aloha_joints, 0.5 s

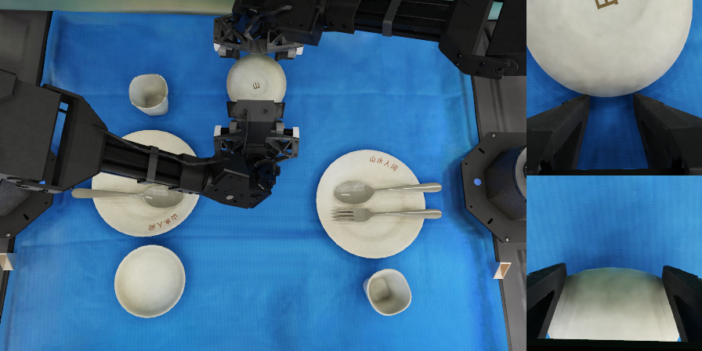R joints -23 39 -20 -12 66 72, 252 8 64, 22 -1 -98, -3 -100 1, 67. L joints -4 42 2 62 68 -131, 139 6 13, 83 -2 -56, -1 -100 2, 30. Camera -137 6 678, 24 -2 -97, 1 -100 2
[-0.062, 0.734, 0.034, 1.080, 1.179, -2.283, 0.45, -0.410, 0.687, -0.349, -0.212, 1.160, 1.265, 1.00]

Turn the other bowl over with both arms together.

[-0.047, 0.729, 0.041, 1.074, 1.188, -2.276, 0.45, -0.291, 0.597, -0.254, -0.369, 1.141, 1.428, 1.00]
